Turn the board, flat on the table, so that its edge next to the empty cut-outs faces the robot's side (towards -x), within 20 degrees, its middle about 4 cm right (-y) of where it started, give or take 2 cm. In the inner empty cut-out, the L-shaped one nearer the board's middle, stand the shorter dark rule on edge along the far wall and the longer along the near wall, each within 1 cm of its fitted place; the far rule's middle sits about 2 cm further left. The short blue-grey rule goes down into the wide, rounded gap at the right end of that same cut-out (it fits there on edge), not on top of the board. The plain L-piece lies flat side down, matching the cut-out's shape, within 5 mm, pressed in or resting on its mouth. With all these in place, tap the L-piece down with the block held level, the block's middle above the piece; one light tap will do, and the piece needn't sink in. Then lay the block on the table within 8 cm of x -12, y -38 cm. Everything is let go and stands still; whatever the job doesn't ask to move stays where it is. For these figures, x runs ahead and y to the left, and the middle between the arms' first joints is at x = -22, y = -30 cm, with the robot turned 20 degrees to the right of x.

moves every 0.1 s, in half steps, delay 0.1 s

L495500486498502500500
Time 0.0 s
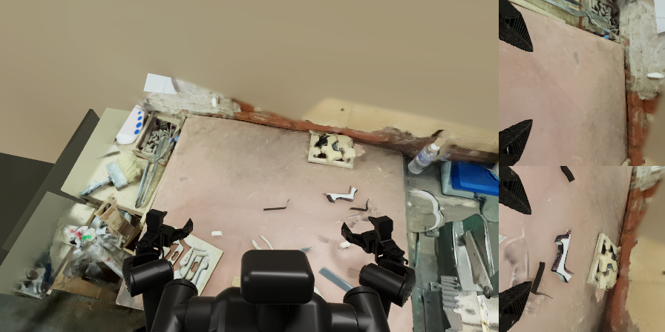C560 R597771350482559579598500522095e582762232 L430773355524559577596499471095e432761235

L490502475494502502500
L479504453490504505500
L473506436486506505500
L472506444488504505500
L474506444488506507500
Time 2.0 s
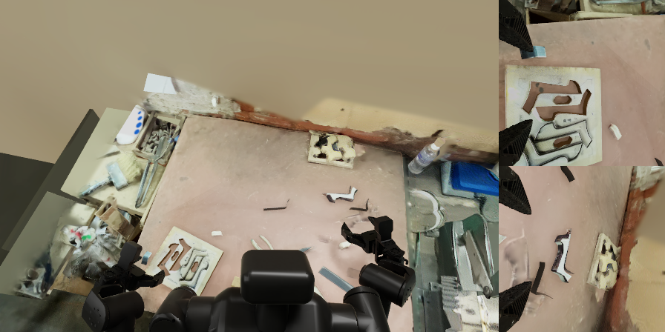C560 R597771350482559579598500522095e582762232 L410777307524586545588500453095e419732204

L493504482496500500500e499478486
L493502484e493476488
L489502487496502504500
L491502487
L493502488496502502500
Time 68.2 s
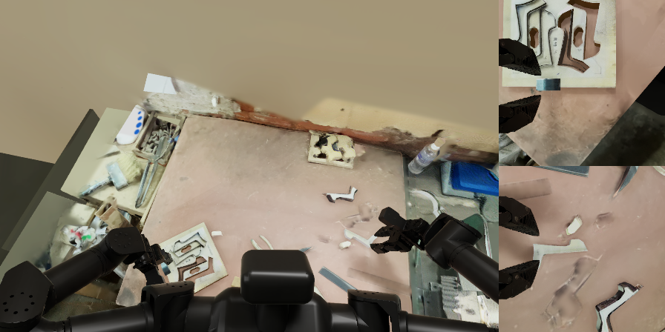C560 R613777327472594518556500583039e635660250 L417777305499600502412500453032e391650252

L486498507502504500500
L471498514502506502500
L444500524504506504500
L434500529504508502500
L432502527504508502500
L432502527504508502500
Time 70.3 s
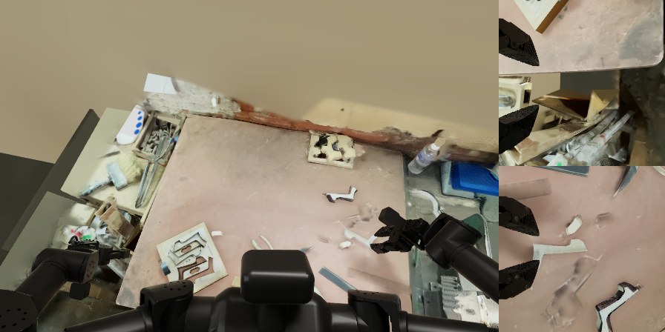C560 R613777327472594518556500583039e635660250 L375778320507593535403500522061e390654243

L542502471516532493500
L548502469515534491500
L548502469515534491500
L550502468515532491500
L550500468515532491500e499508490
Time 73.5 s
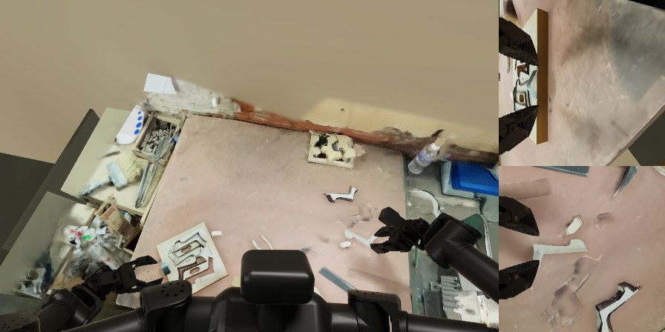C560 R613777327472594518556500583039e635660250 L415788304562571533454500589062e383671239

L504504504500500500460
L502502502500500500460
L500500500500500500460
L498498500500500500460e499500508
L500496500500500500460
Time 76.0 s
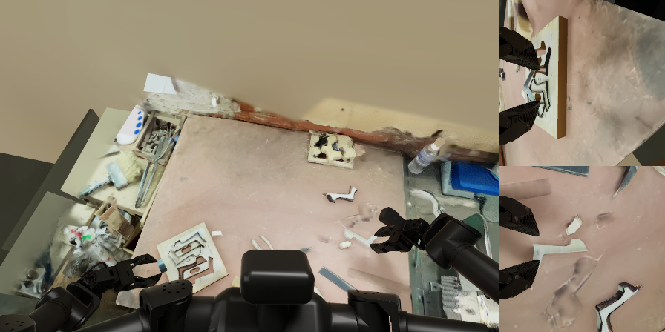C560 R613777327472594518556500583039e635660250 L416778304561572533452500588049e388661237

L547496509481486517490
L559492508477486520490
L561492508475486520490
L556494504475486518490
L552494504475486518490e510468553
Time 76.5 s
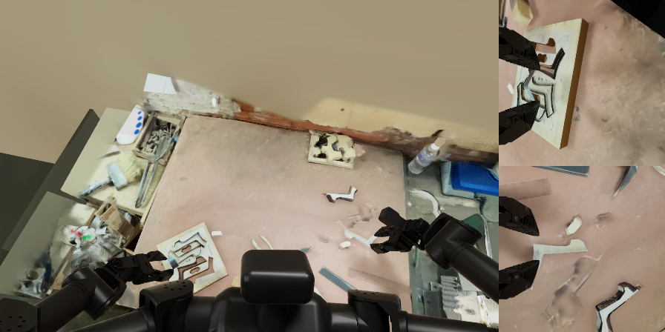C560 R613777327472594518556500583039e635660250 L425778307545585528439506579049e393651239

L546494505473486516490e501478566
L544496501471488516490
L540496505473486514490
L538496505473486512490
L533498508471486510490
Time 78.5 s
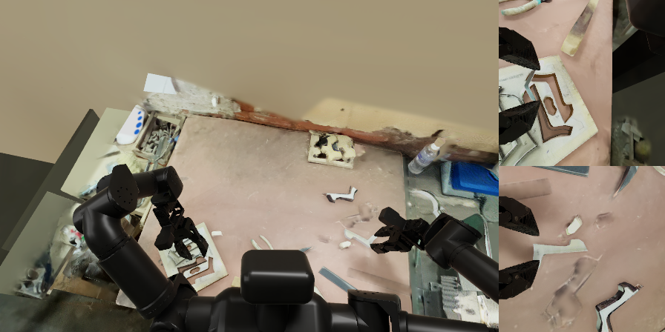C560 R613777327472594518556500583039e635660250 L450775310533581451406532490049e414656312

L510498499476480496490
L504502500482486497490
L500504498484486497490
L506500500480482495490
L504502500482484497490
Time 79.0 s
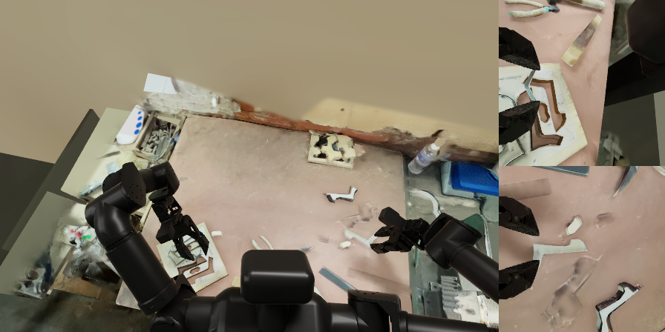C560 R613777327472594518556500583039e635660250 L453774311543571444410532472049e416663317

L502504498488488499490
L500500498494494498490
hold
hold
hold
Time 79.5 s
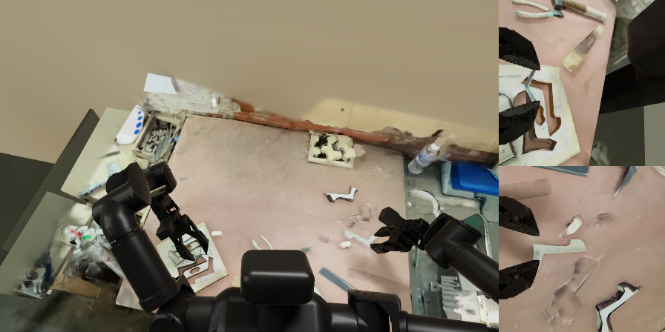C560 R613777327472594518556500583039e635660250 L453774311548566442412531463049e417668320

hold
L502516498
L504534500498498500490
L502534500
L500526500
L502520500
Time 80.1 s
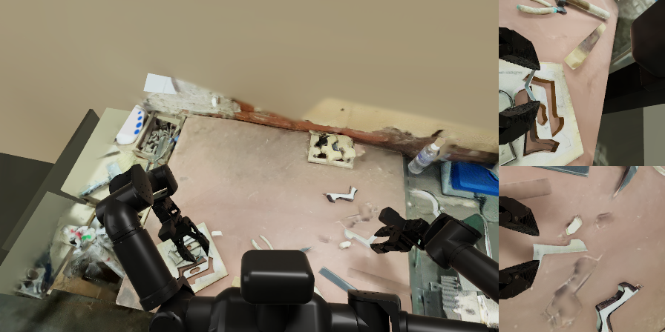C560 R613777327472594518556500583039e635660250 L453779310548566442413531462049e417672321

L500518498
L496512494
L493508490498500504490
L489504489
L481504485498500506490
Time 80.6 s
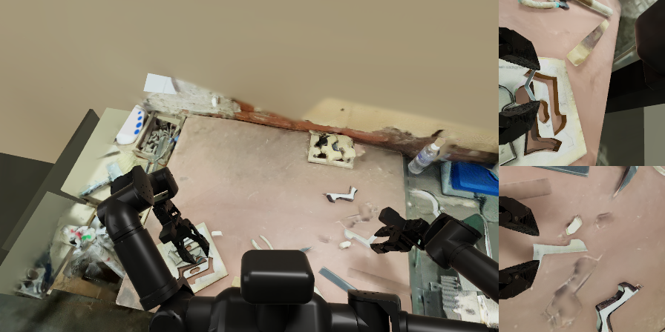C560 R613777327472594518556500583039e635660250 L453783309548566442412530462049e416674322

L477502488
L477500490498496502490
L485500493
L490500495498498504490
L492500497496498506490
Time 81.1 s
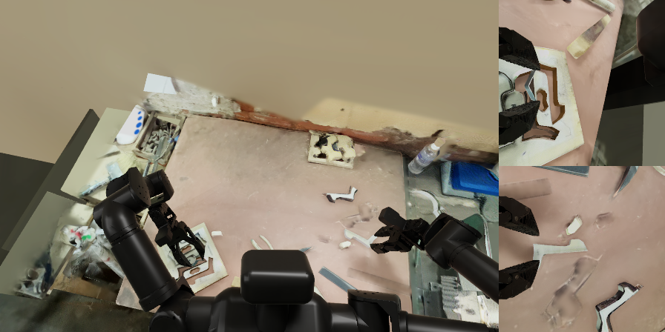C560 R613777327472594518556500583039e635660250 L448783307547567442412527460049e416673321

L494502498493500515490
L498504498491502521490
L500506498490502523490
L498508498488502525490
L496510498489504521490
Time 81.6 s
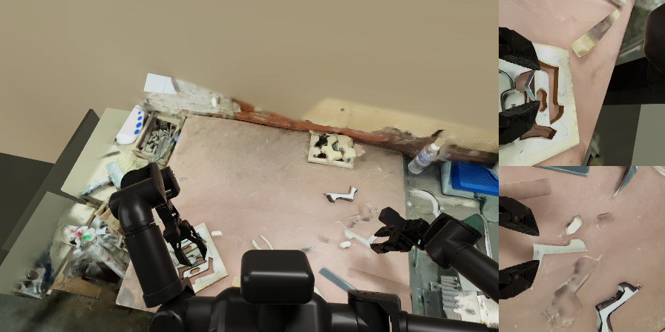C560 R613777327472594518556500583039e635660250 L449784308538568438410512458049e426672326

L496510498493504517490
L498508498495504512490
L498504500497504508490e502502502
Le486500497
hold
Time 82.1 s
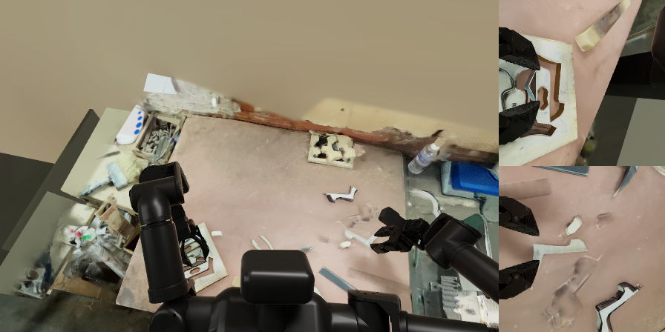C560 R613777327472594518556500583039e635660250 L449786307529569433408499460049e436674330

hold
hold
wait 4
R488512507 L500500500500500500514
R477522516 L500500500500500500509
R463536523 L500494500500500500507
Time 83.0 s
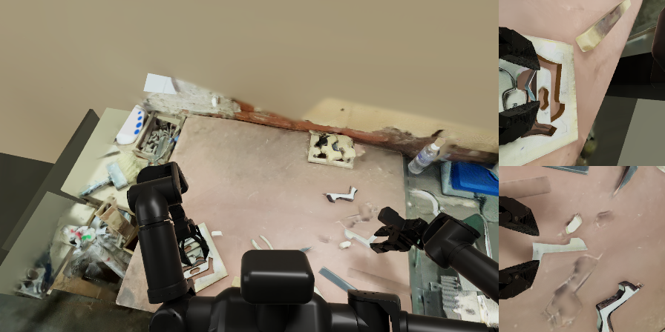C560 R613778328473594519556500583039e636662250 L449786308529569434408500460052e434673329

R456544527 L500488500e477488490
R465544518 L500466500e475470484
R479538510 L504450500
R494530504 L502448502
R496522504 L498456500
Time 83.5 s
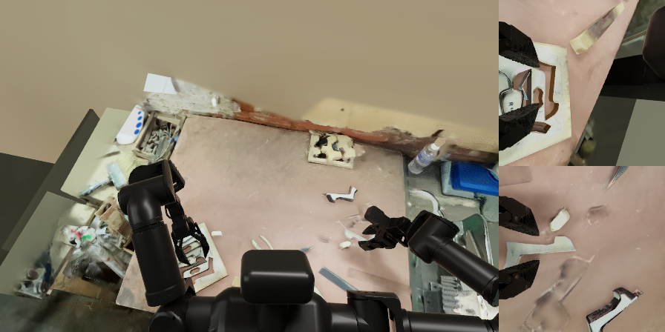C560 R606788332472594518555500583039e640673255 L449779308529569434409500460056e431668327

R498512504502502502461 L498476500e487480487
R500504502502502500461 L500492500e485492491
R504502498500502500469
R504500500500500500486
R502500500500500500486
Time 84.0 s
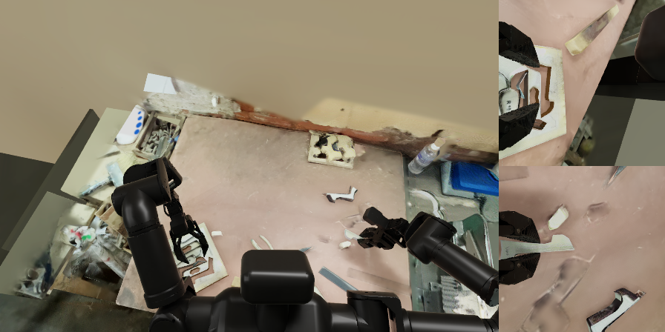C560 R606790333471594519556500583015e640675256 L449775308529569434408500460056e430664325

R502500500500500500486
R502488500
R502474500
R500462502
R496462502
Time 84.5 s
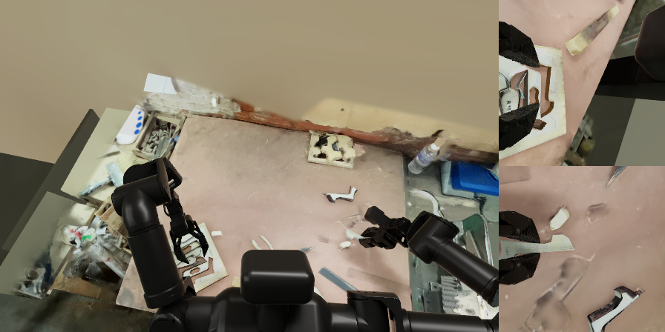C560 R606787332472594519557500583015e639673255 L449775308529569434408500460056e430664325

R496466502 Le479500491
R496472500 Le477500492
R498476500
R498484500
R498488500
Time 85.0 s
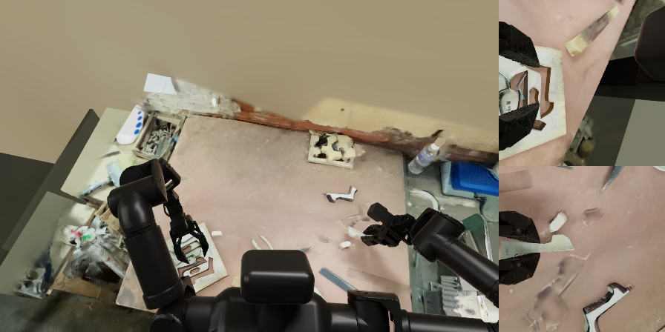C560 R606780333472594519556500583015e638668253 L449775308529569434409500460056e427664324

R496488500
R496486500 Le481500493
R496486500 Le479500491
R496488500
R496490500
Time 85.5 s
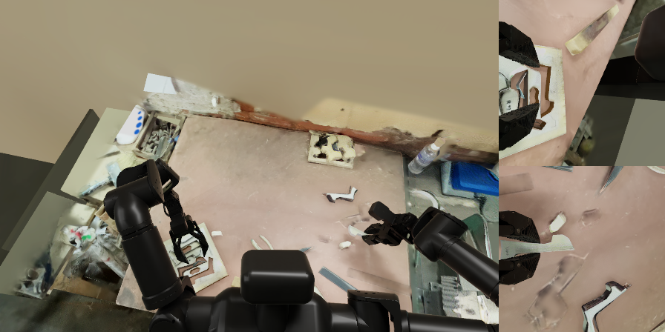C560 R606778333472594519556500583015e638667253 L449775308529569434408500460056e425665323

R496494498
R496496498
R496498498
R496498500
hold
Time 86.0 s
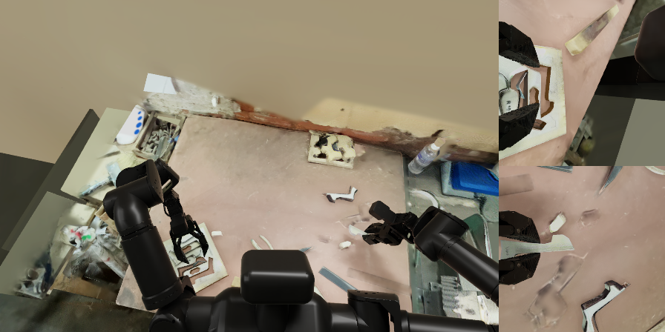C560 R606777333472594520556500583015e637666252 L449775308529569434408500460056e425665323

hold
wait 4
R482500503500502500490
R467500508500504500490
R443500516500506500490
R429502519500508500490
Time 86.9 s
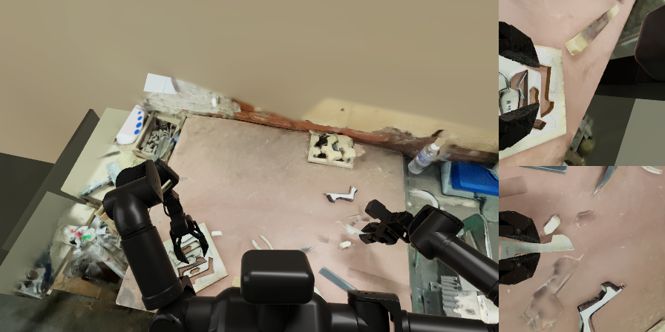C560 R603776334473594520559500581015e638670254 L449775308529569434408500460056e425665323

R421500522500508504490
R421500522502508504490
R419500524502508504490
R409498524502508506490
R426492527505504508490
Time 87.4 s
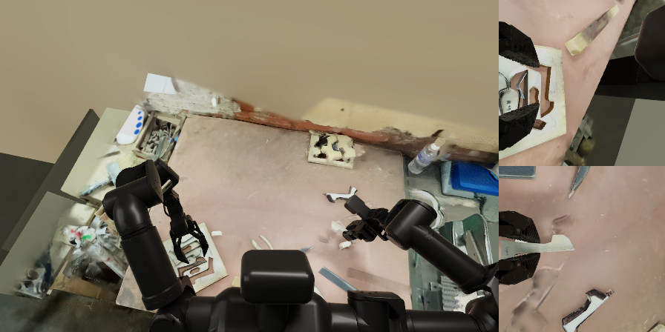C560 R589778336477595520565500576015e641693261 L449775308529569434408500460056e425665323

R428488529504504506490
R434494525502508502490e469544572
R416494530502508504490
R454494527502508500490
R450496524500508502490
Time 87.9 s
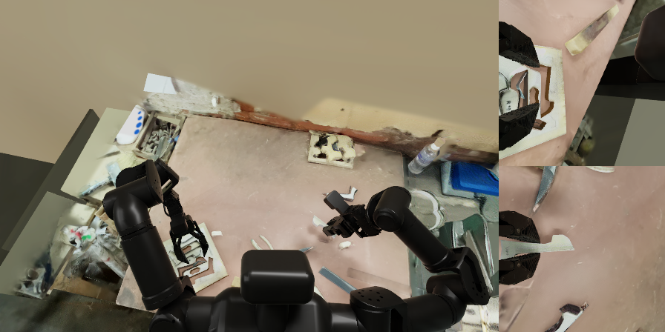C560 R570777341476594523570500571015e634714278 L449775308529569434408500460056e425665323

R438498524502510500490e483484549
R427502523500512500490e480482556
R457500519500508498490
R455498519500508500490
R441498522500512500490
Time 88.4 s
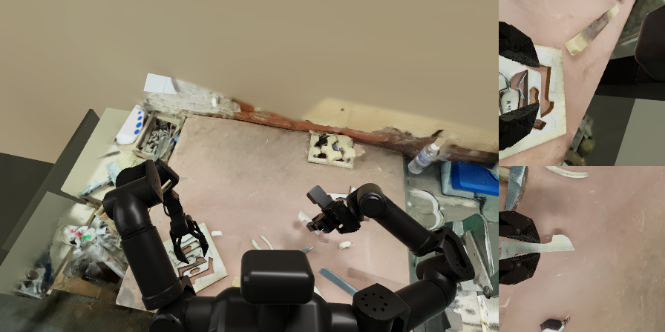C560 R556777346478594525576501565015e629713289 L449775308529569434408500460056e425665323

R427502519500512500490
R451502515500506500490
R451502513500506500490e472500534
R441502520500514500490e465502541
R427502519498514500490
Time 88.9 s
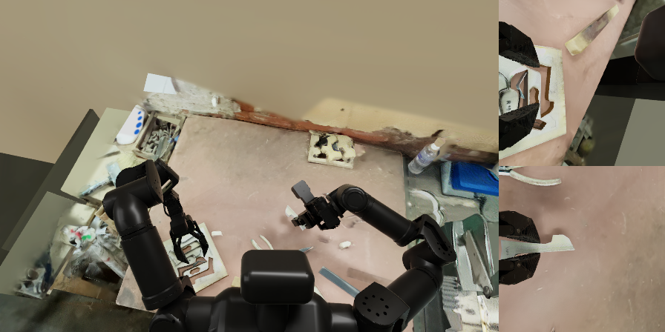C560 R542777350480594528582501557015e621715299 L449775308529569434408500460056e425665323

R451502513500508500490
R449502514500508500490
R441504518500512498490
R425504517498512500490e447494548
R447502512498508500490e468480534
